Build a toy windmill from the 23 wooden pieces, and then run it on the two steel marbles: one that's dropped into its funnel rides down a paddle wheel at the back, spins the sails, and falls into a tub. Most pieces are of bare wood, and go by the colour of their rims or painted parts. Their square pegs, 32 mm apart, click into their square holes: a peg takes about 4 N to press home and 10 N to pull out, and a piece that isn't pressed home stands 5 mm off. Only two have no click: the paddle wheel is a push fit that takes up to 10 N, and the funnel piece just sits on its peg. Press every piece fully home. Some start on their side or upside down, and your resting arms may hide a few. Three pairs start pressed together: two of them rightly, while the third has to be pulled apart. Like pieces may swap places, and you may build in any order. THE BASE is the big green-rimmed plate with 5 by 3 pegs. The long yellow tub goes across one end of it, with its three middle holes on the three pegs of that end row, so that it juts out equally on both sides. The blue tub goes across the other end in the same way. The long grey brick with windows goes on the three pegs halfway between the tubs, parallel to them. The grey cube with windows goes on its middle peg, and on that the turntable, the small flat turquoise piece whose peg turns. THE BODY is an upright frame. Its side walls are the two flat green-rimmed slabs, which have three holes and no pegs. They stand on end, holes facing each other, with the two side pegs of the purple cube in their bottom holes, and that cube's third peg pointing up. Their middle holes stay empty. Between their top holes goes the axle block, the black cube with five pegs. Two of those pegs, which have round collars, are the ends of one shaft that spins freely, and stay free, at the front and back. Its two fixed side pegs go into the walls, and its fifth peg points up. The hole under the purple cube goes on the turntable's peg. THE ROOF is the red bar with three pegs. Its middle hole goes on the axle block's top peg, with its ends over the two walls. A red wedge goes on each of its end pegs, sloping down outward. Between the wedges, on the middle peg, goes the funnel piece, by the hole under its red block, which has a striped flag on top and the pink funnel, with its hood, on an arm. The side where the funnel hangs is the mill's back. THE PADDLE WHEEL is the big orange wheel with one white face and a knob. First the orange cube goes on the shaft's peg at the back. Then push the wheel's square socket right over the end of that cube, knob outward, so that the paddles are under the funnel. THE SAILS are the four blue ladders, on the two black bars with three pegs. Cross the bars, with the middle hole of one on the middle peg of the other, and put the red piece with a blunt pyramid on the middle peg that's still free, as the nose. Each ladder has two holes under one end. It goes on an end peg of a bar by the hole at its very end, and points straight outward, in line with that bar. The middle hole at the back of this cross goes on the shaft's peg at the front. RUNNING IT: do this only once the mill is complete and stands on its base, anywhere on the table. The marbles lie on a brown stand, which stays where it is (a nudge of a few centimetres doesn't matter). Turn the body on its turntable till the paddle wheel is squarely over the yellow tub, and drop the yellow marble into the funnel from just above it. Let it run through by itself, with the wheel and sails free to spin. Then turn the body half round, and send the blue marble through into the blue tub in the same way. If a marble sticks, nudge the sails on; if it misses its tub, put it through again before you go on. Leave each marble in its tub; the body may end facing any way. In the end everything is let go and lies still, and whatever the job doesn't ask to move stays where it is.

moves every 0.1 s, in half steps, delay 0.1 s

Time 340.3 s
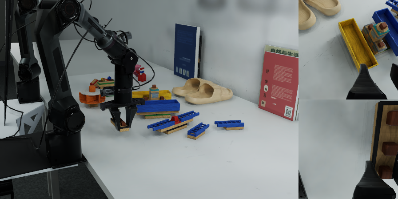C518 R481608501498600499591502541031 L483577582562577483474499403038

R504510491
R505510494
R504512496
R503510495
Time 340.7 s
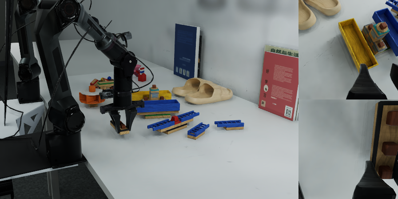C518 R481610501499600500591501541031 L483577582562577483474499403038

R503508495
R503504495
R503502495
R501500494
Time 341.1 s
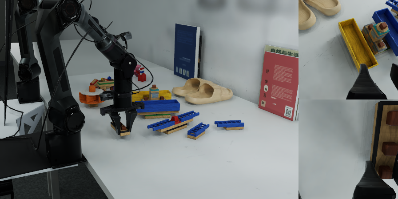C518 R481611501500600501591500541031 L483577582562577483474499403038

R501500494
R501500494
R500500496
hold
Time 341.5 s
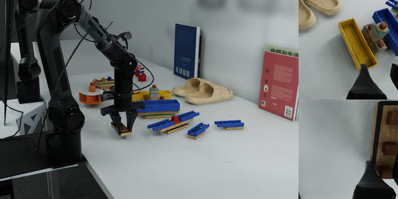C518 R482611500500600501591500541031 L483577582562577483474499403038

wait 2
R500506500
R500512500
R500514500
R501512503
